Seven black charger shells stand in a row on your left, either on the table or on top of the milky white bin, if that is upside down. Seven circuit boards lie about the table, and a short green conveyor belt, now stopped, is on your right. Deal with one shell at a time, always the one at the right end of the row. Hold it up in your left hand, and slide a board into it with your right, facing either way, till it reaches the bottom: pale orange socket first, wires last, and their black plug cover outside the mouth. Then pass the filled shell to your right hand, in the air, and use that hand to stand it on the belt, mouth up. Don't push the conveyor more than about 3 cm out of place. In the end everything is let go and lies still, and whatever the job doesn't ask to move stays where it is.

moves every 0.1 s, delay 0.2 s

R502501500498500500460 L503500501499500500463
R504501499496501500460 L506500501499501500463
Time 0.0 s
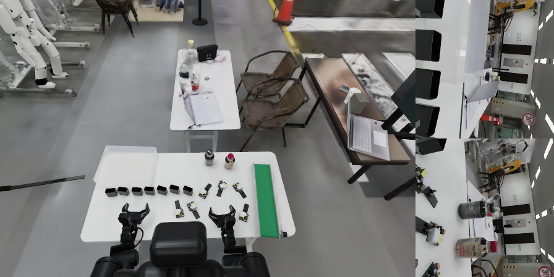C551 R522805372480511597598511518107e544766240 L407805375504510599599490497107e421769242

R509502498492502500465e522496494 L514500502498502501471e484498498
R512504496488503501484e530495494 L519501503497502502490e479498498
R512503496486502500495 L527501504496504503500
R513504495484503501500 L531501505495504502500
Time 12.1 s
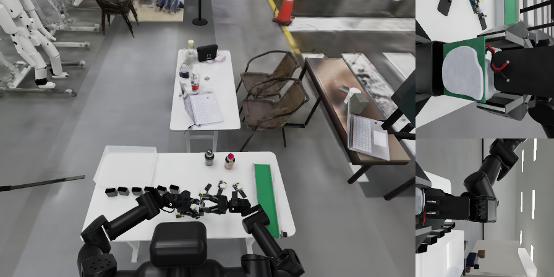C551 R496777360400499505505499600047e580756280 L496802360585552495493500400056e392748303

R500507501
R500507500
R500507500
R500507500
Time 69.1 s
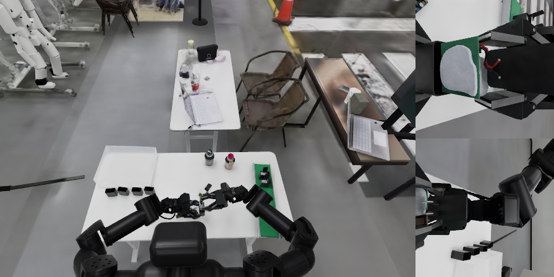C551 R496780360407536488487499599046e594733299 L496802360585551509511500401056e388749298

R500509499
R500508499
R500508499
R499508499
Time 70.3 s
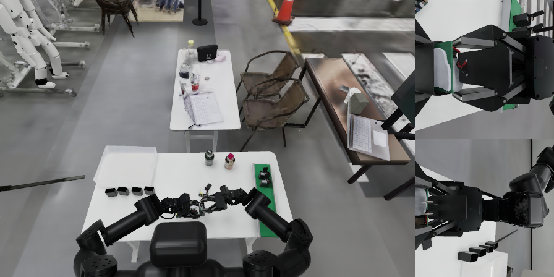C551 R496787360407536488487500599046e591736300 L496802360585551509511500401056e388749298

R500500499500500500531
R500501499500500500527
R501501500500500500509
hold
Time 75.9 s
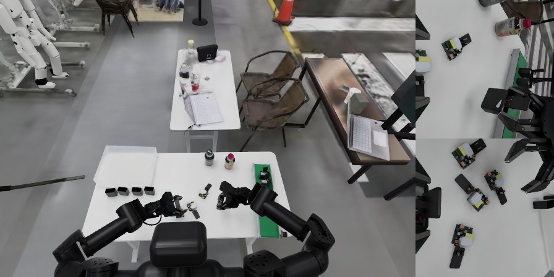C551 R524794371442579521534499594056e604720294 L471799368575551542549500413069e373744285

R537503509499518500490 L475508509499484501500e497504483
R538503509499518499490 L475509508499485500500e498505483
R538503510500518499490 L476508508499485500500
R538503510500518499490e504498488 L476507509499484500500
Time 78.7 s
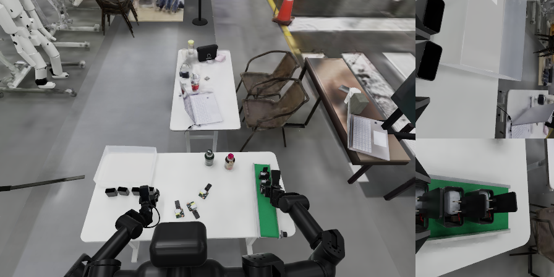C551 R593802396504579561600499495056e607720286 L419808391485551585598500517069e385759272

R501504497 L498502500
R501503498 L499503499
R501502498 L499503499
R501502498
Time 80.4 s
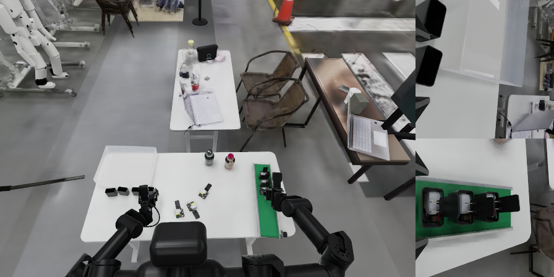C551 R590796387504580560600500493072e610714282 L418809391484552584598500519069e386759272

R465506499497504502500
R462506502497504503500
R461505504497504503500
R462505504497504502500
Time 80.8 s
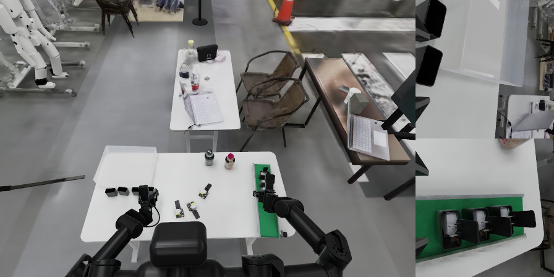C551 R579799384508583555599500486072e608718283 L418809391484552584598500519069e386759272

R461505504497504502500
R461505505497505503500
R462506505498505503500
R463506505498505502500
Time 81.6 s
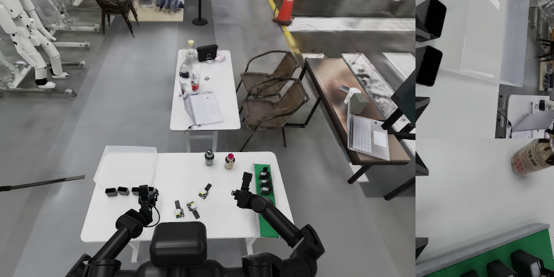C551 R550806385512589544596502472072e594737294 L418809391484552584598500519069e386759272

R465505514497505502500
R465505515497506502500
R466505515497506502500
R465505515497505502500
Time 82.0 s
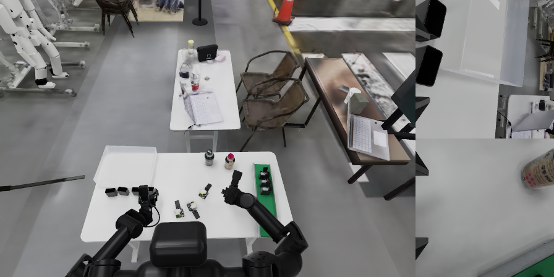C551 R537810388514592537593501464072e582745301 L418809391484552584598500519069e386759272

R466505515497505502500
R466504515497505502500
R466504515497505502500
R467504515497505502500
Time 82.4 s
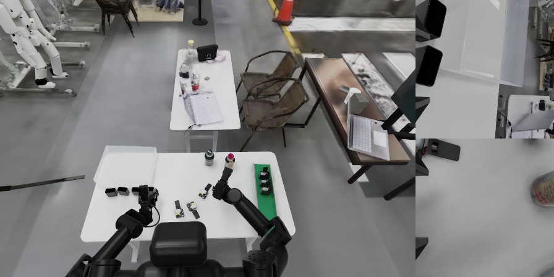C551 R523813392514594531590501457072e569748308 L418809391484552584598500519069e386759272

R480501510498504501500
R483501509499503501500
R483502510499503501500
R479501509499503501500e483492515
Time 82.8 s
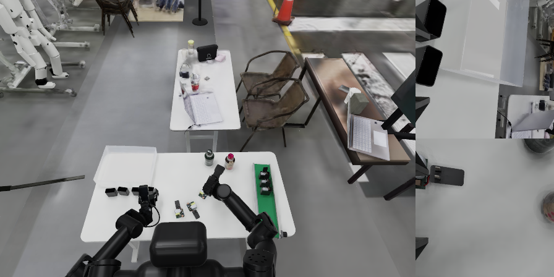C551 R514816395514595526587500451072e558749313 L418809391484552584598500519069e386759272

R486499508e490491513
R490498508500501500500
R491499506499502501500
R491499506
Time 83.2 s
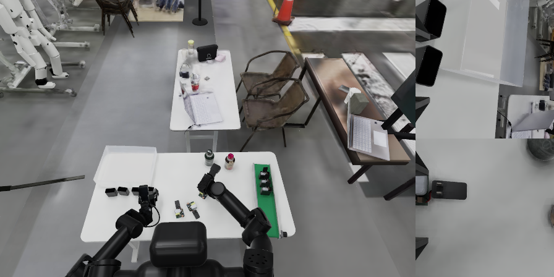C551 R508817397514596524586500449072e553747317 L418809391484552584598500519069e386759272

R492499506
R492498505500501500500
R492498505499502500500e495490510
R492498505e496489511
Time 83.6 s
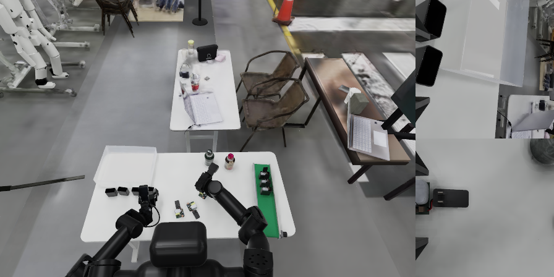C551 R504818398514596522585500447072e549746319 L418809391484552584598500519069e386759272

R497497507
R498497504
R499497503
R499497503
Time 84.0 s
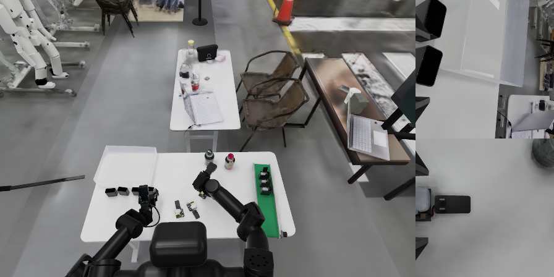C551 R502818398514597521584499447072e548744321 L418809391484552584598500519069e386759272

R499497502
R499497502
R499498502
hold
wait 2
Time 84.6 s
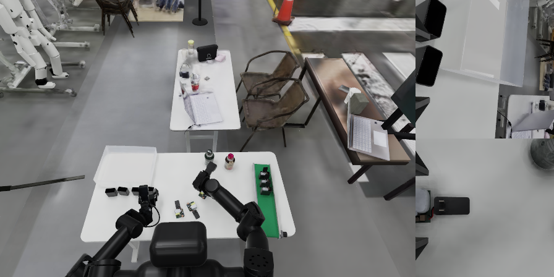C551 R502818399514597522584500446072e547744321 L418809391484552584598500519069e387760272

hold
R500500500500500500491 L500512502500496500500
R500501500500500500491 L500525504500492500500
R500501500500500500493 L501530506500494500500
R500502501 L499528509
L497519512
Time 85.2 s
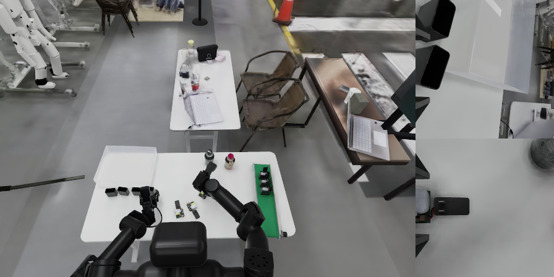C551 R502818399514597522584500446064e547743322 L418817392478552583597500526069e391762273

Re504493505 L497511513
R500501500e505492505 L497502512
R504500502 L498500509
R502501501 L502499505501503500500
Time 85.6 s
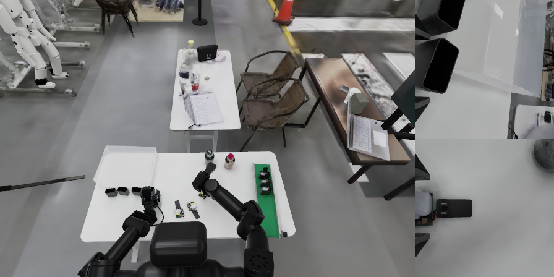C551 R502818399514597521584500446063e547742322 L417823396477552582596500526069e396763276

R502502501 L506498502501506500500
R500504499 L504498499500509500500
R499503499500499500500 L504498498500511500500
R499503499e503494504 L502498497500512500500
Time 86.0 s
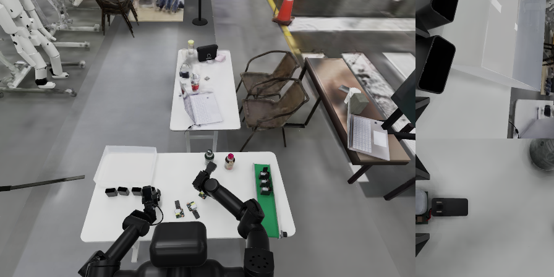C551 R502819400514597522584500446063e548741323 L419823397484552584598500518069e394762277

R500503499e503493505 L503499496500514500500
R503501502 L500499496500516501500
R502501502 L499499495500518501500
R502506500 L497498499501510501500
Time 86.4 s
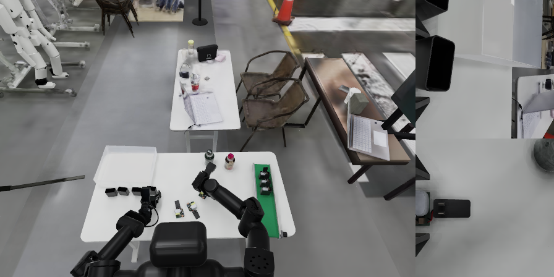C551 R501819400514597522585500447063e548740324 L421823395503552585600499497069e388759276

R500508500 L496497503
R500509499 L500498503
R500509498 L500498503
R500509498 L500498503
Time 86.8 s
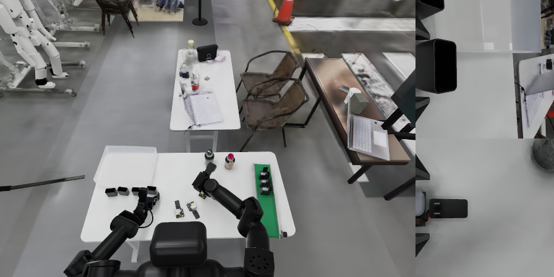C551 R502821400514597522585500447063e547740324 L421823395510552585599500489069e384757276

R500510498 L500499503
R500510497e499496503 L500499503
R500507497e500496503 L500499502
R503500501 L500498501
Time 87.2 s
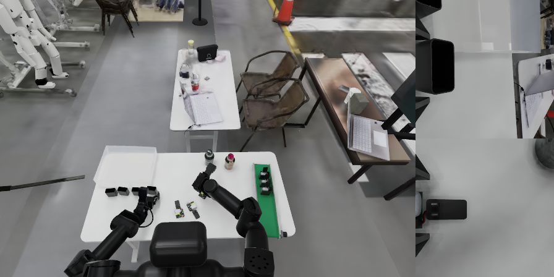C551 R501825399513597521585501447063e546740324 L420823396510552585599500489069e384757277

R503499501 L500498501
R503500500 L500498501
R503501500
hold
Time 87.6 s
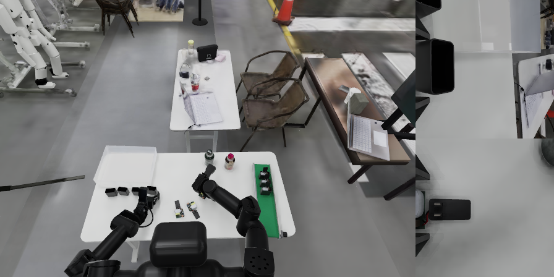C551 R501825399514597522585500447063e546740325 L420823396510552585599500489069e384757277

hold
hold
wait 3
R500500500500499500460 L500500500500500500460
R500500500500499500460 L500500500500500500460
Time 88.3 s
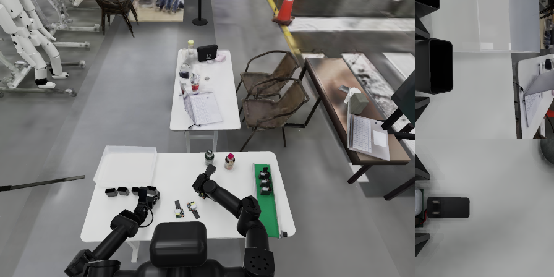C551 R502825400514597522585500447063e546739325 L421823396510551585599500489069e384757277

R500500500500500500460 L500500500500500500460
R499500500500500500460 L500500500500500500460
R499500500500500500460 L500500500500500500460
R499500500500500500460 L500500500500500500460
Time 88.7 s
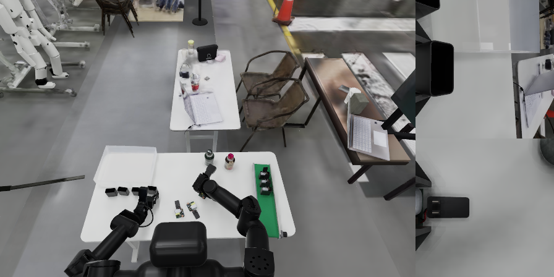C551 R502825400514597522585500447047e546739325 L420823396510551585599500489055e384757277

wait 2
R499496500 L500496499
R500492500 L500493497
R500484500501499501490 L503488493499502500490
R502479499503498502490 L506485490499504500490
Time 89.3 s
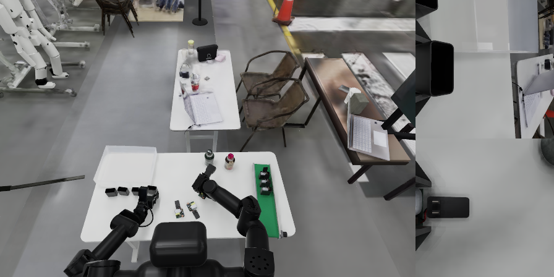C551 R501824399514597522585499448047e548739325 L421821396510551586599500489055e383756276

R501477496507495503490 L510485490500506500490
R502479492509492503490 L513489489500508500490
R501485485511490504490 L517493488500511500490
R501486484513488505490 L519495487499512500490
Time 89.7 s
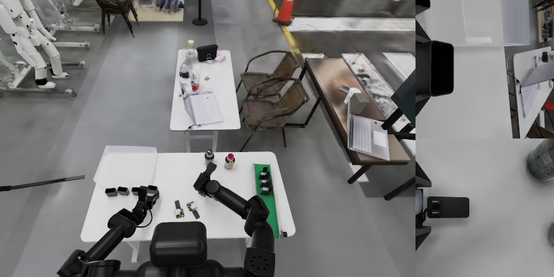C551 R502813398507594534589509456047e560739322 L426814392519551584598500478056e378753275

R501489480513487506490 L521497487499513501490
R502489480513488506490 L523496489500514501490
R502489480513488505490 L523497489500514500490
R502489481513488505490 L522497490500514500490
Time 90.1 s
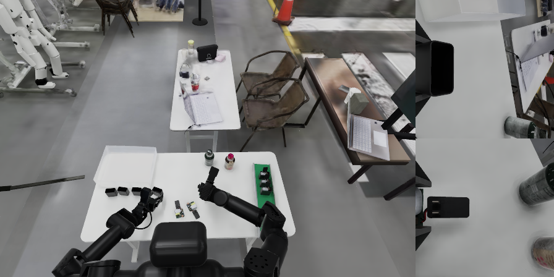C551 R502807394493586551594523474047e573739315 L434813388532552579593500462056e376751275

R503489480513488505490 L522496490500514500490
R503490480513488504490 L522496490500514500490
R502490480513487505490 L522496489500514501490
R502489480512487505490 L522497489500514501490
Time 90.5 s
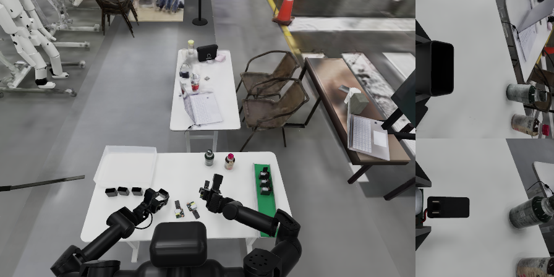C551 R502801388476572565594534497047e586737306 L443811384548551571583499444056e375749277

R504490481512488504490 L523496490500514500490
R502489481513488505490 L522496490500514500490
R502490481513489505490 L521497490500514500490
R503490481513489505490 L522497490500513500490e506503506
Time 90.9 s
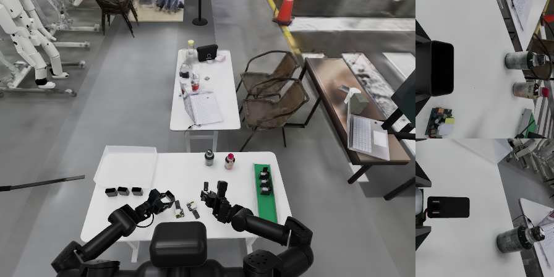C551 R502794382457555572589540523047e594733298 L453810379562552559569500428056e375748280

R503490481513488505490 L523497490501513500490e507504507
R504490481512488504490 L524496490500514500490
R504491482512488504490 L523496490500514500490
R504490482513489505490 L523496491500514500490
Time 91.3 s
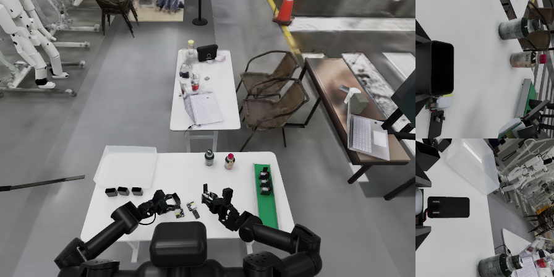C551 R502787375440536571579540547047e599731292 L462808375573552545553500415056e376748283

R504491482513489505490 L523497491500514500490
R503491482513488505490 L523496491501513500490
R504490484513489504490 L523496491501513500490
R504490484513489504490 L524496490500514500490
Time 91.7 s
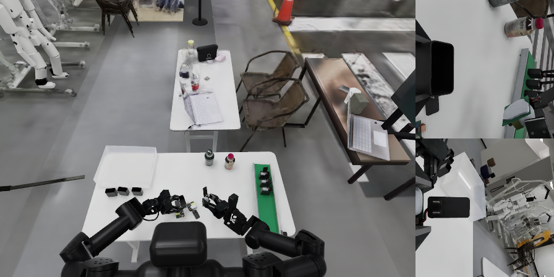C551 R502781369425515564565534568047e601730288 L472807371580551530535500406056e379748289

R504490483513488505490 L524496491500514500490
R503491484513488505490 L523496491500514500490
R498492487513489505490 L523496490500514500490
R495494490514489505490e487519501 L523496490500514500490
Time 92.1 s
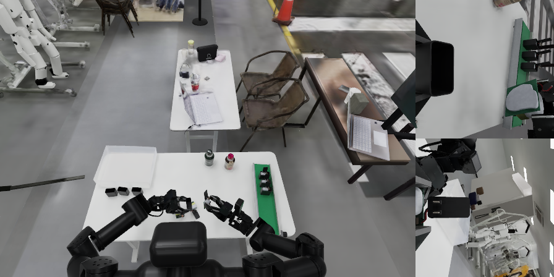C551 R503775362414496550548523584047e600733287 L481805366585552512515500401056e384749294

R491497495513489505490e482523504 L522496491500513500490
R491501500510492504490 L519497493501511500490
R491501501508494503490 L515498495501508500490
R493502501506495502490 L512499495500507500490
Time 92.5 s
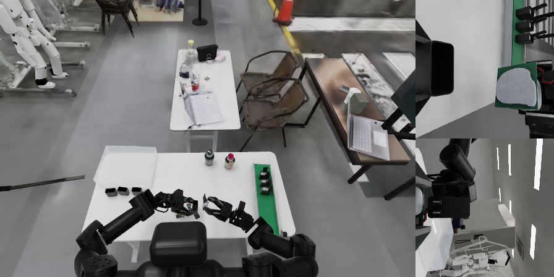C551 R500772359408482534533510594047e595740289 L489803362586551497496500400056e390749300

R495501502505496502490 L510499496500506500490
R496499503504498502490 L509499497500505500490
R496499503503498501490 L508499497500504500490
R496500502503498501490 L508499497500504500490
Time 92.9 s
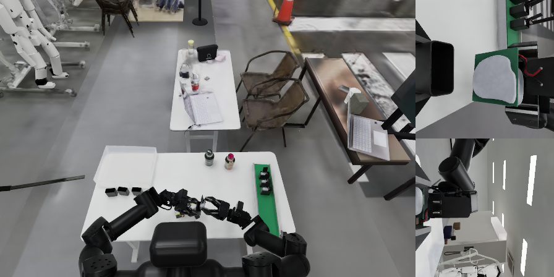C551 R498773359407477527527504596047e589744291 L493803361585551489487500401056e393749303

R497499503503498501490 L508500497500505500490
R496499502503498501490 L507500497500504500490
R498498502 L504500498
hold
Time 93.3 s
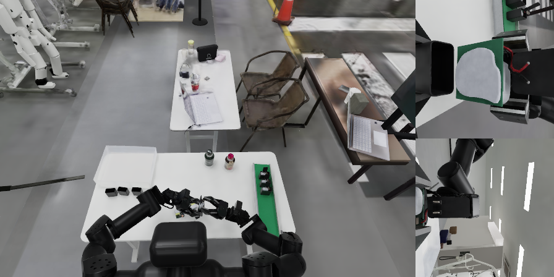C551 R496774359406475523523501597047e587746293 L496802360584551484482500402056e396749305

hold
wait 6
R500503500500499500490
R500506500500497500490
R500508501500497499490
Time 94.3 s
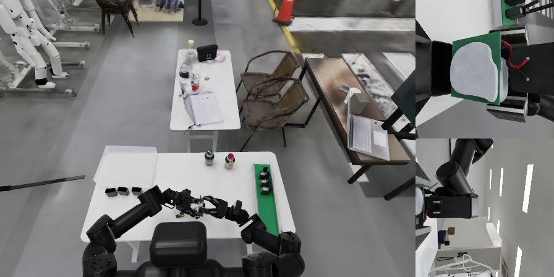C551 R496774359406474522523500597047e585747293 L497802359584551484481500402056e396749305

R500508501500498499490
R501508501500498499490
R500507501500498500490
R500506501
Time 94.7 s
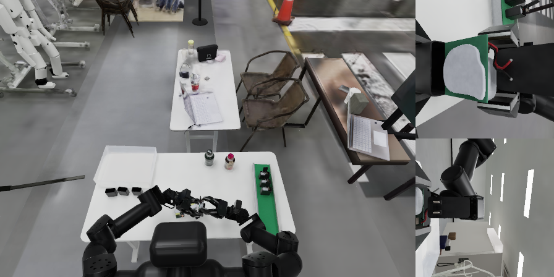C551 R496777359405475518518500598047e583748294 L497802359584551484481500402056e396749305

R500507500
R501508500
R500509499
R500510498
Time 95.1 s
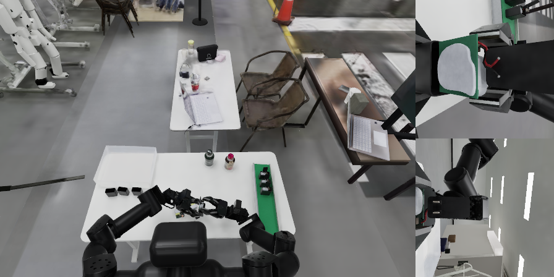C551 R496779360405475517517499598047e581750295 L497802359584551484481500402056e396749305

R500510498
R500511498
R500512498
R501513498 L501498500
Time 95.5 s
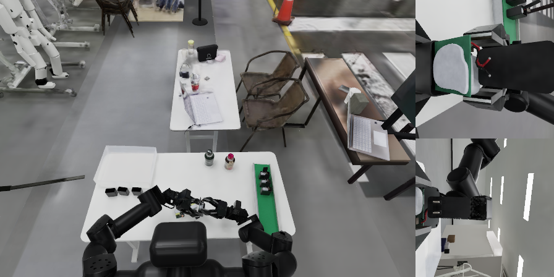C551 R496781360405474516517498598047e578751295 L496803359584552484481500402056e396749305

R500500500500500500490 L502497500
R500500500 L502496500
L502497500
R501502500
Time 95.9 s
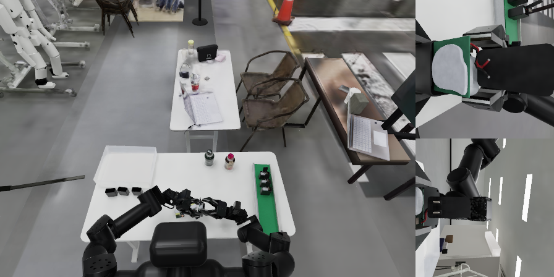C551 R495781360405473516517497598047e577752295 L496803359584551484481500402056e396749305

R501502500
R501505500
R501508500
R500509500
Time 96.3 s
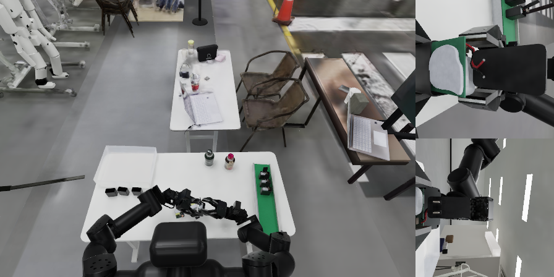C551 R496782360405474516517497599047e576753295 L497802359584551484481500402056e396749305

R500509500
R500510499
R500509499
R500510500
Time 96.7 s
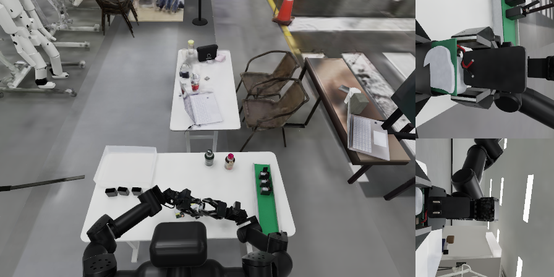C551 R496784360405474515517497599047e574754295 L497802360584551484481500402056e396749305

R500507500
R500504499
R500502499
hold
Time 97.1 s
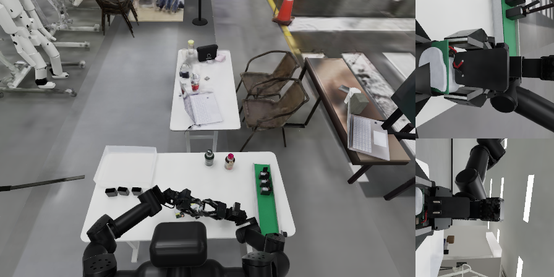C551 R496787360405474515517497599047e572755295 L497803360584551484481500402056e396749305

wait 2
R500501499500500501530
R500501500500500500530
R500501500500500500526
R500500499500500500509
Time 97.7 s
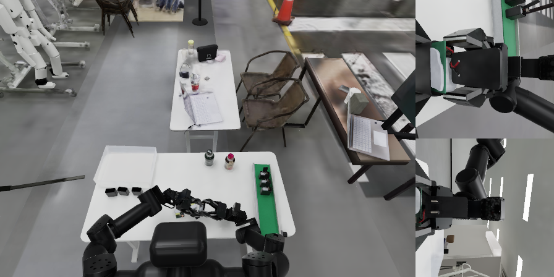C551 R496787360405473516518498598067e571756295 L497803359584551484481500402056e396749305

hold
hold
hold
hold
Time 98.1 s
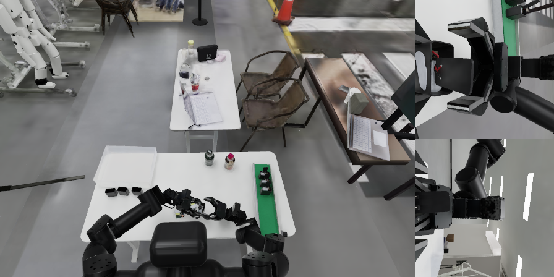C551 R496787360405473516517498598076e573754295 L497803359584551484481500402056e396749305

R500501500499500496500
R500501500498500491500
R500499502497500486500
R500497503497500483500
R500497502497500482500
R499497502497500482500
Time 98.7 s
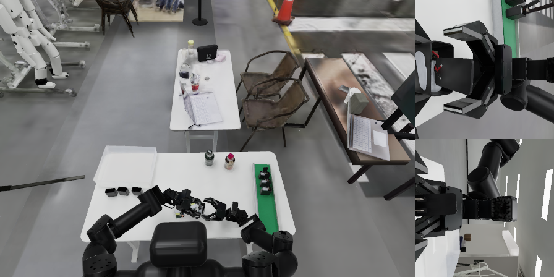C551 R495789360402493518518499598076e583747296 L497803359584551484481500402056e396749305

R498498502496499482500
R498498502496499482500
R499498503497500482500
R499498503497500482500
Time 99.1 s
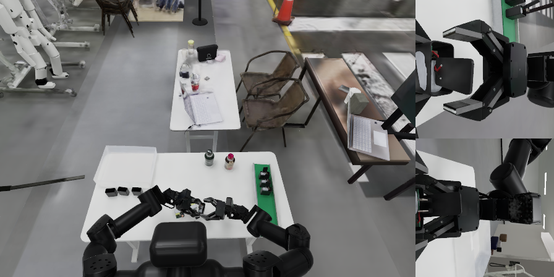C551 R495792360404522517518501598076e594735297 L497803359584551484481500402056e396749305

R498498503497500482500
R497498503498500483500
R498498503498500482500
R498499503497500482500
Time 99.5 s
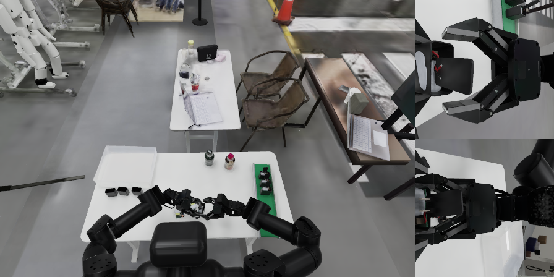C551 R495794360413548516519501598076e598726299 L497803359584551484481500402056e396749305

R497497504497500482500e495493514
R496498504497499482500e491496518
R494496504498499484500
R495496505498500485500
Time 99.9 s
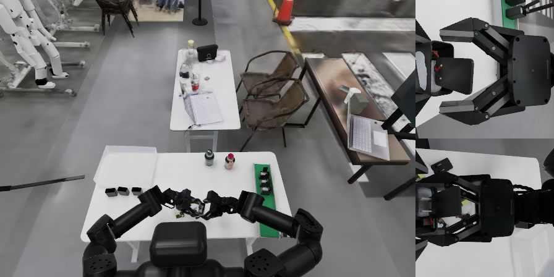C551 R496797359431571512520502598076e597722304 L497803359584551484481500402056e396749305

R495495504500500492500
R495493505
R499497503
R499497503
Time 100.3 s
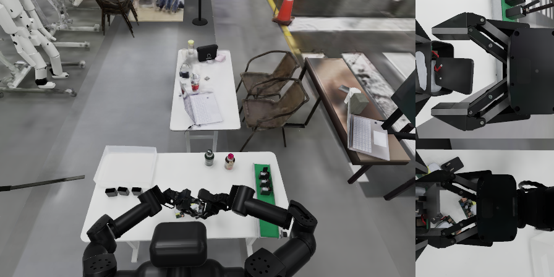C551 R495797360440580511520501598076e593721310 L497803359584551484481500402056e396749305

R499497503
R499498502
hold
hold
hold
